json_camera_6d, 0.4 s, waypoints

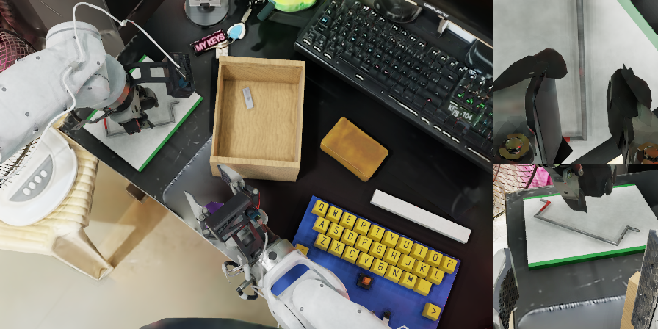R -66 27 957, -65 -72 24, 76 -63 17, 60. L -178 -84 1069, 22 21 95, 21 94 -26, 20. Camera 1079, 0 -26 -97
{"right": {"position": [-0.066, 0.027, 0.957], "rotation": [-0.024, -0.291, -0.957, 0.761, -0.626, 0.171], "gripper": 0.060}, "left": {"position": [-0.178, -0.084, 1.069], "rotation": [0.952, -0.257, -0.168, 0.210, 0.944, -0.256], "gripper": 0.020}}

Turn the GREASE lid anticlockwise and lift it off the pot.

{"right": {"position": [-0.062, 0.042, 0.963], "rotation": [-0.165, -0.474, -0.865, 0.790, -0.588, 0.172], "gripper": 0.060}, "left": {"position": [-0.158, -0.042, 1.062], "rotation": [0.882, -0.226, -0.413, 0.100, 0.947, -0.304], "gripper": 0.037}}
